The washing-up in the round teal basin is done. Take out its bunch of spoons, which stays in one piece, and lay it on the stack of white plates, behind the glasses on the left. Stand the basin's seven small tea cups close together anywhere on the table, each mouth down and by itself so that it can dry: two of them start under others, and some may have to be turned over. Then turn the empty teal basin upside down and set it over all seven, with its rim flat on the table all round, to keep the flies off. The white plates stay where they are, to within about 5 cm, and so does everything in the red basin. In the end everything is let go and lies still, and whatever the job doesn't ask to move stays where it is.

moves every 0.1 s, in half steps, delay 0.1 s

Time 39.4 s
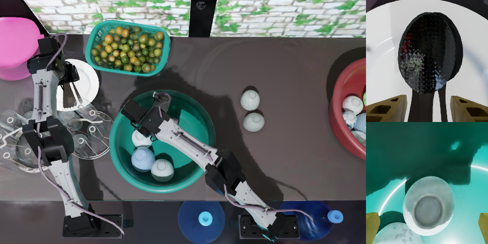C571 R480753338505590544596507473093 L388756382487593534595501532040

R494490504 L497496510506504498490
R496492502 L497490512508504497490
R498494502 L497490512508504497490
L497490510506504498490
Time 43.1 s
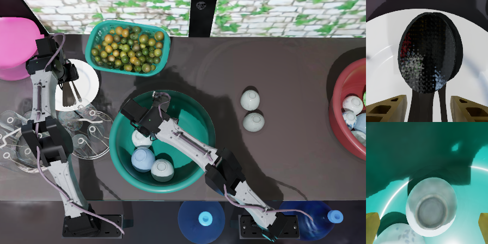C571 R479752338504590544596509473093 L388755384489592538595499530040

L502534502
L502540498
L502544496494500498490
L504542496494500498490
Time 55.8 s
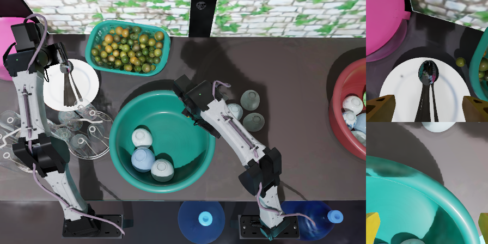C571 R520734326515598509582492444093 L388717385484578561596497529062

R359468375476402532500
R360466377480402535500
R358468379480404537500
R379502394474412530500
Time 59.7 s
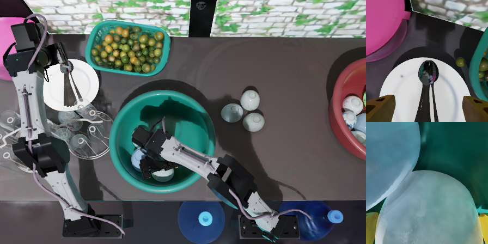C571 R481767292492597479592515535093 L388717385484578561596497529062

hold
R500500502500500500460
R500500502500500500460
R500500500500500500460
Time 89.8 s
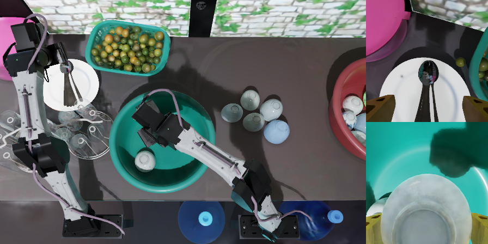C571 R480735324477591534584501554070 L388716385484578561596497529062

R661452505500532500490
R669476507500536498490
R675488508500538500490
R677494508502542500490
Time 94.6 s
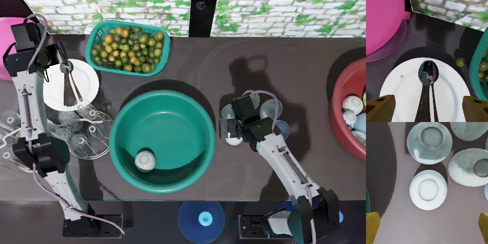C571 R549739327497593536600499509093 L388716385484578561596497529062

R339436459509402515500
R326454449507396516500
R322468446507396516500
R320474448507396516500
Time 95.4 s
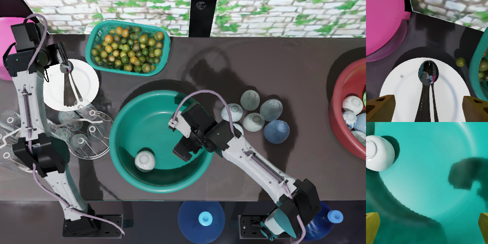C571 R498734313459590518550506586093 L388716385484578561596497529062

R340538442512410523500
R346546442510412523500
R370550446509426521500
R391550453507436522500
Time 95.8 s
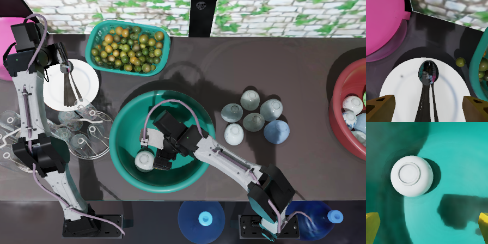C571 R474745306449586502511504599093 L388716385484578561596497529062

R428540465505456518500
R450534477503470516500
R469512482501480512500
R484508477496486506500
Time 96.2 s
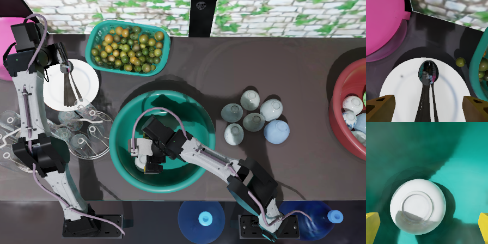C571 R464754303443582496492500600093 L388716385484578561596497529062

R490506475496488502500
R490506475496488502500
R490506477496488502500
R490506477496490502500
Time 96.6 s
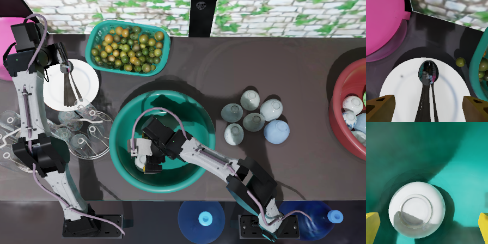C571 R463754303442582495491499600093 L388716385484578561596497529062

R493506478496492502500
R495504484496494502500
R497502492
hold
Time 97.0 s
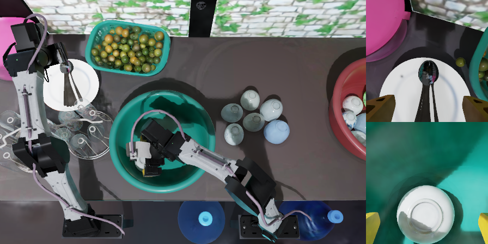C571 R462755300442581492487501599093 L388716385484578561596497529062

hold
hold
hold
R500514500
R500528498
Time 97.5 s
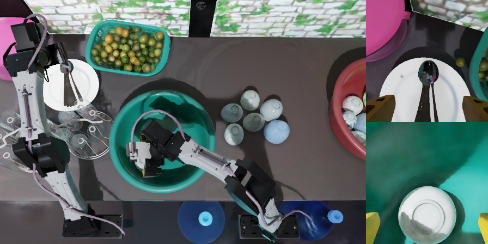C571 R462755300441580491486501599093 L388716385484578561596497529062

R502548494
R504560494
R504556494
R504546496
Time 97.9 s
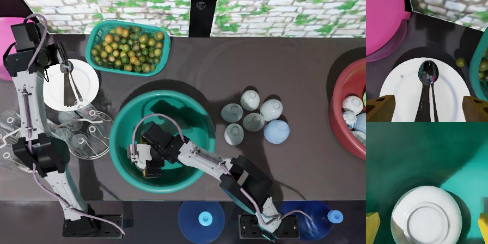C571 R462762300441580491486500599093 L388716385484578561596497529062

R502524498
R500508500
hold
hold
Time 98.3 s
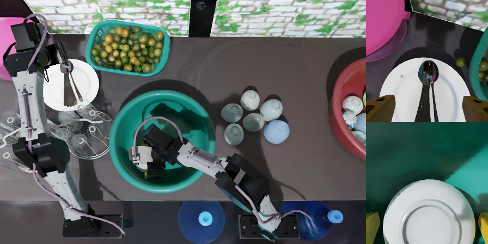C571 R462767299442581491486501599093 L388716385484578561596497529062

hold
R498498500500502498460
R500498500500502498460
R500498500500500500460
R500498502500502500460
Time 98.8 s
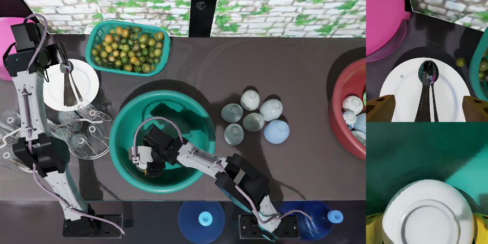C571 R462767299442581491486501599076 L388716385484578561596497529062

R500498500500502500460
R496478502
R494458504
R494422506 L516490473499512508500
R491386511504502504490 L532480446497524516500
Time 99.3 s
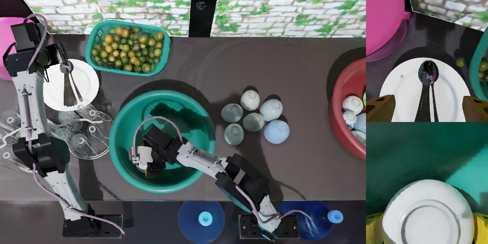C571 R463766298444582489486504599076 L388717385484578561596497529062

R507352520509510507490 L556462404498542528492
R518320529513518515490 L573432385503554538491
R551306537515532517490 L586426370505564544492
R577310541515542517490 L588438370503568546500
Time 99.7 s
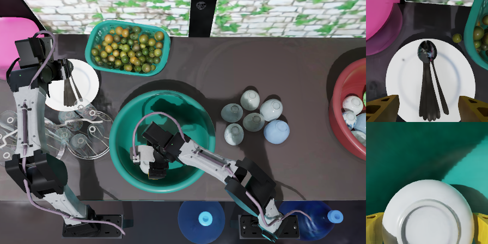C571 R468755296450586488490508599076 L396714369486578562599509511054

R607336547513552511490 L583466368499570548500
R631372541506558504490 L584488370497572548500
R645418537504562500490 L586498370499576550500
R653444536502568500490 L586498370501578550500
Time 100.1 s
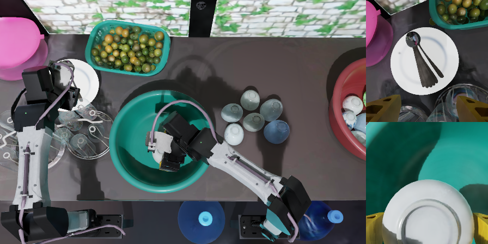C571 R485731302446584505514504599076 L410708345492574566593530477051

R663464535502572500490 L586496370505580550500
R667472537504576500490 L588498370505582550500
R669478535506580500490 L587504366505586550500
R671482535506582500490 L587508368505590552500
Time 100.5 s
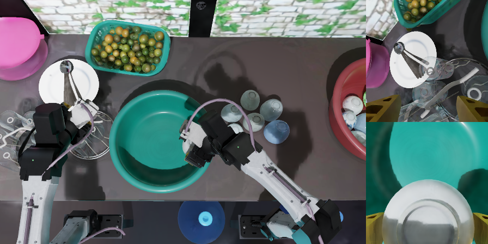C571 R511728307453585523549503587076 L424706322502571571566552446051

R673486533506586502490 L586512372509596551500
R673488533506588502490 L586516374513600549500
R664508527506588502490 L582528378517604547500
R656528526506586502490 L582536378519608547500
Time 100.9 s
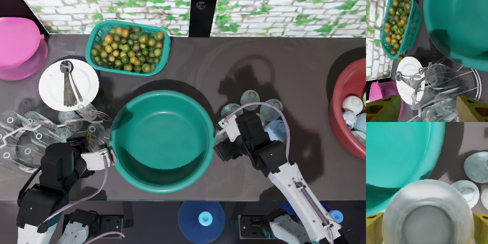C571 R539728313468585542582503557076 L438706298521567571519568429051

R646556522508584499490 L571552395521602541500
R638572523510582499490 L560564410520592535500
R615586514508568499490 L538586439514564525500
R595590510508556499490 L526600462507542518500
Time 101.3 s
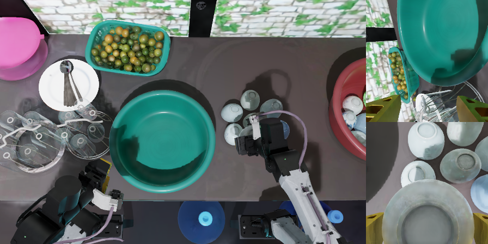C571 R561740317488584553598503519076 L448713280544565562470575442051

R562590504506538500490 L513610483503522510500
R540594499502524498490 L507614491500512506500
R526586496500514498490 L506600494500508504500
R520574495500510498490 L506588494498506502500
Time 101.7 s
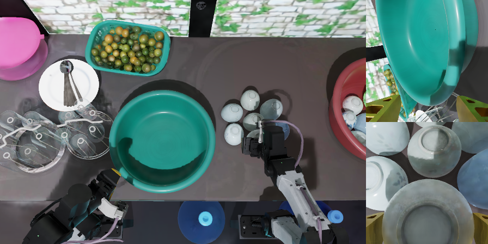C571 R569756319496582557600503502076 L450731277548566558460575448051

R518550499502508496490 L506554496
R518536499502508496490 L504528498
R516522501502506496490 L504510498
R516514503504506498490 L502508498
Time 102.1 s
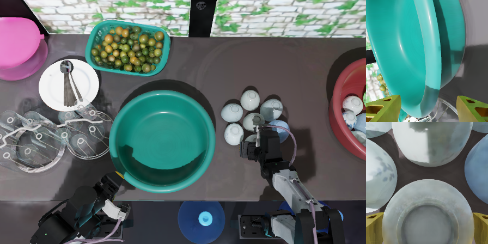C571 R570766318497583555600503501076 L450739276549566557459575449051

R514504503504506498490 L502508498
R514498503504506498490 L502510500
R514496501502506498490 L500508500
R514496503504506498490 L500506500
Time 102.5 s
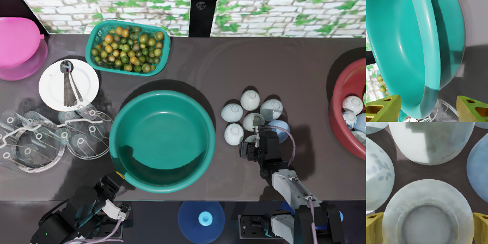C571 R570768318497583556600503501076 L451739276549566557458575449051

R514496503504506498490
R514498501502506498490
R514498501502506498490
R510496501
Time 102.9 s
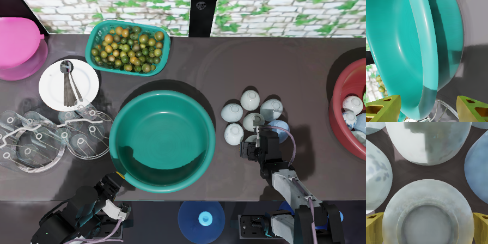C571 R571768318498583556600503499076 L451740276549566557458575449051

R506498502
R504496502
R502496500
hold
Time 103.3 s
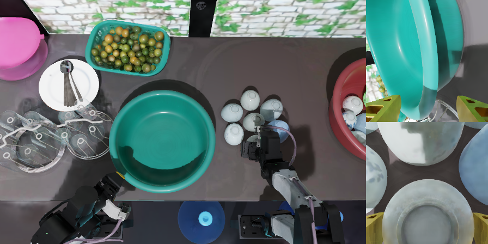C571 R572768318499583556600502498076 L451740276549566556458575449051

hold
hold
R498498502502500500518 L507508508
R498498502502498500518 L513516513
R498498502502498500515 L515526517498500502495
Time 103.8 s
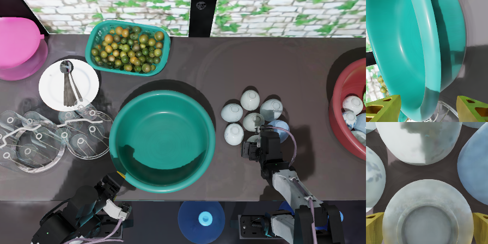C571 R572767318500583556600502497085 L452740277550565557459576450051

L515532519494498504495
R498484502 L513532517494498504500
R498468504 L511530515494498504500
R499432508 L509524511494498504500
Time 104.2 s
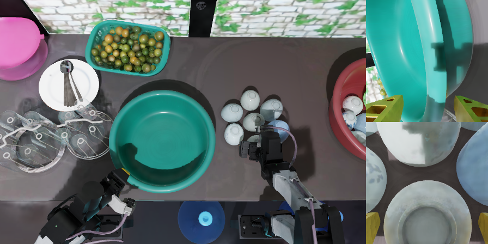C571 R572767317500583556600502497093 L455743280550564557459576450047

R495398522 L507522510494498504500
R494378536512500501500 L504516506
R494380534514500501500 L500512502
R496420526510498501500 L500508500
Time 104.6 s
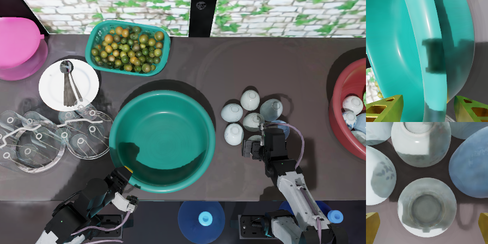C571 R572755316500584554600501497093 L456745282550566557458576450047

R497452522508500501500 L500506500
R497474516 L498506500
R497478514 L498506500
R497478514 L498504502
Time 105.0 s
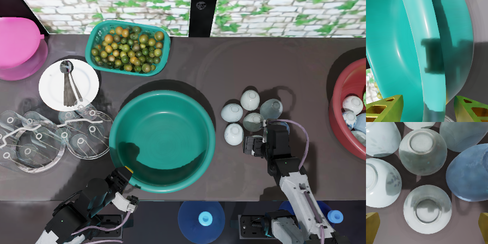C571 R572750317500583556600501497093 L456746282550566556458575449047

R497478516 L498504502
R497482514
R497492508
hold
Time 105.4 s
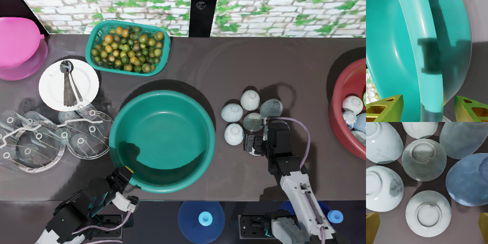C571 R572747319500582558600502497093 L456746282549567556458574448047

R498504500
hold
hold
hold
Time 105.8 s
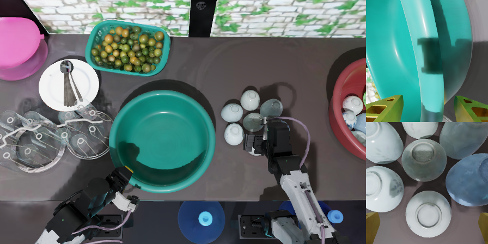C571 R572747319500582557600502497093 L456746282549567556458574448047

hold
L500500500500500500460
L500500500500500500460
L500500500500500500478
L498504498498500500481
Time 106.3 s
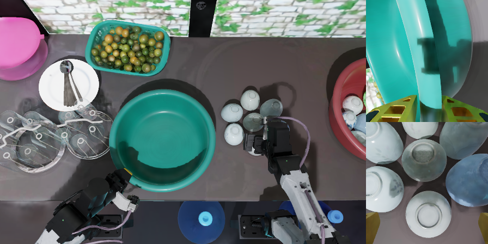C571 R572747319500582557600502497093 L456746282550566556458575449020

L498504498498500500481
L498504498498500500482
R519474483500498500500 L502482498506500496490
R538448465498496500500 L506460500511502489490
R563410450504498500500 L510428503521502481490
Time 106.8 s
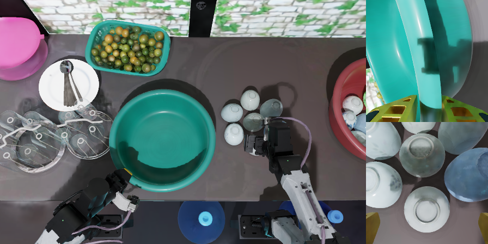C571 R574747317501585553600502496093 L456745282550565557458576450020

R573382447510496499500 L514402505528502474490
R582388436505506508500 L520376507532504472490
R585402428499516514500 L525352510534504468490
R591424420496534528500 L527336512530504470485
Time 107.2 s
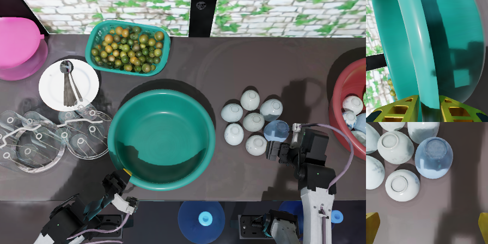C571 R589730304503587550599505485093 L458737282556556561463583458016

R595434418499548538500 L525340510521504479487
R597442419507560544500 L523358509509504491491
R597446423515566547500 L523370509502504498493
R584450436525558540500 L521370509504504496493
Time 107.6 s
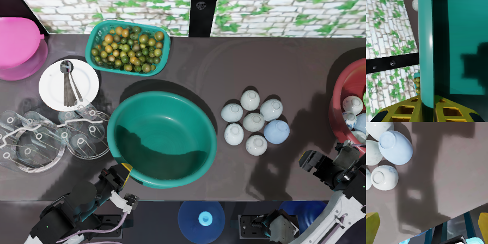C571 R609720286502590543581524447093 L462717284561548563468588464008

R573454451530550530500 L521368509507504491494
R539470477525524516500 L512402503509504491495
R512482499518504505500 L508420501513502487495
R497490510512494501500 L502430498517502485495
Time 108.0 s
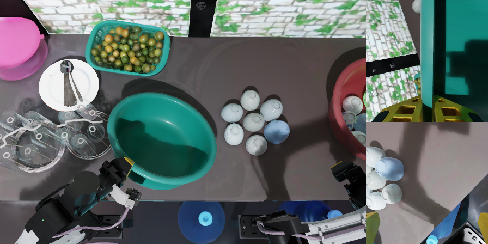C571 R621715275502586551556541428093 L465707286559553561464585460007

R495494508508494499500 L502434496515502485495
R496496506506496500500 L502434498515502485495
R498498504504496500500 L502432498515502485495
L500442498515502487495
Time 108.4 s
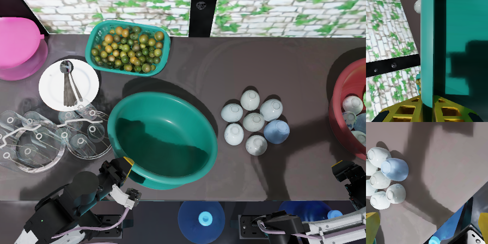C571 R621714276501585553557543430093 L465705286560552561465586461007

L500460498511502491495
L500482498506502496495
L502492498
hold
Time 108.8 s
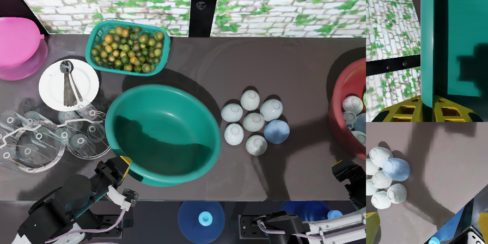C571 R621713277500584554558544432093 L465699286562545564470589466007

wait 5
L519484513484494495495
L536466526469488490495
L557446542447478481495
L567440548432468476495
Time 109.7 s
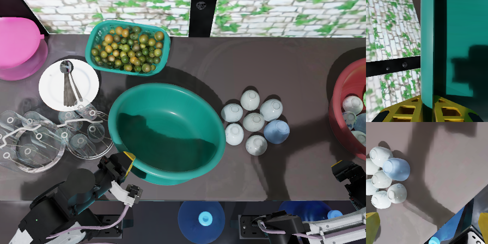C571 R621713277500584554558544432093 L469694288562549561472587459007

L573434549424460469495
L573432549422452465495
L561440536423444461495
L550448527425438457495
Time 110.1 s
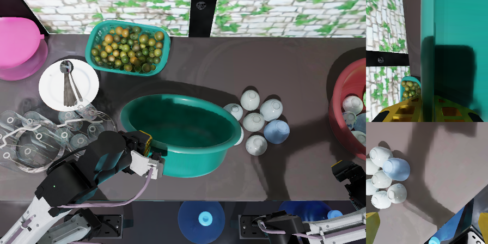C571 R621713277500584554558544432093 L482682297556565551489567427007

L533468512427432455495
L522480505427426453495
L516490499425422453495
L514494497425420453495
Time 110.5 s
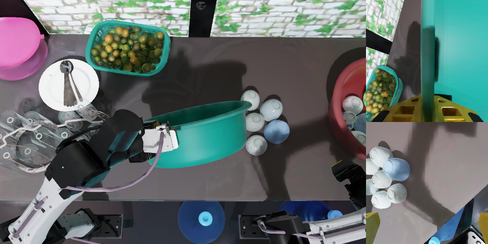C571 R621713277500584554558544432093 L488674300554570546526538411007

L514500499428418449495
L514504499430416446495
L510510499432416442495
L510514501434416438495
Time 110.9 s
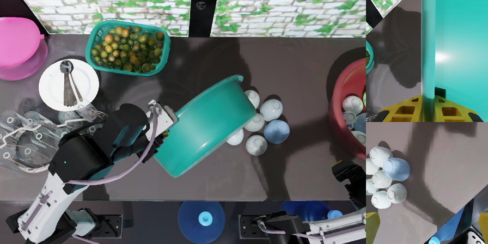C571 R621713277500584554558544432093 L490671302554570546563501423007

L510520503436418434495
L504526496434422434495
L507526491437430430495
L515524491443434424495
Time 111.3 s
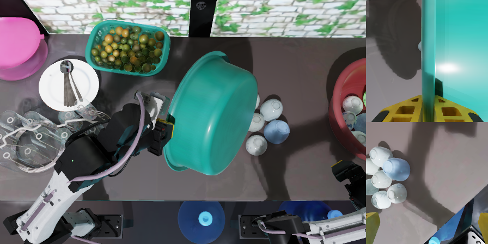C571 R621713277500584554558544432093 L494671306559564550580460456007

L527532490447444419495
L533542490446452417495
L536550494445460419495
L538556495443466422495
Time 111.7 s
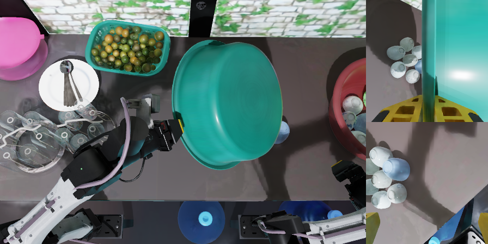C571 R621714277500584554558544432093 L501672307570543557560422484007

L542572497449476433495
L544586499456484445495
L548606505468492464495
L551620509476496478495
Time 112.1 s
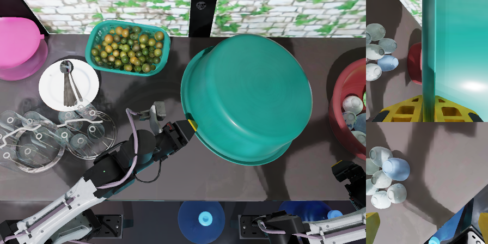C571 R621714277500584554558544432093 L510679309578523558527404503007

L559632516483500485495
L563652518486502493495
L563660518486502497495
L559656516488502497495
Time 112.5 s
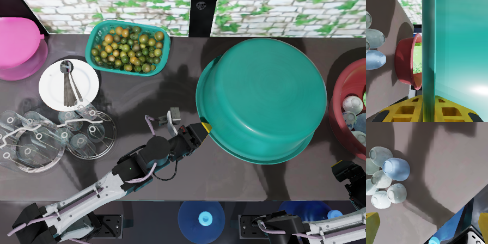C571 R621714277500584554558544432093 L521693312582512556512401503007

L549646513490500499495
L537638514490500501495
L523634513488498505495
L515630511488498507495
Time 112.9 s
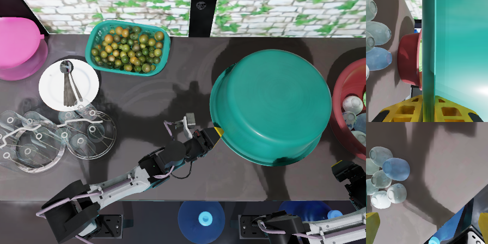C571 R621714277500584554558544432093 L532712314584507554507400503007

L507616508489496509495
L504604506490496507495
L496574502492496507495
L490552501492496507495
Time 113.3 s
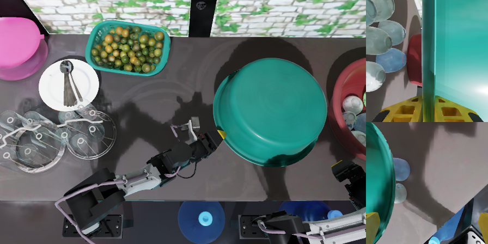C571 R621714277500584554558544432093 L535726316584509554508400504007

L486536499492496505495
L486530499492496505495
L486530499492496505495
L486530499492496505495
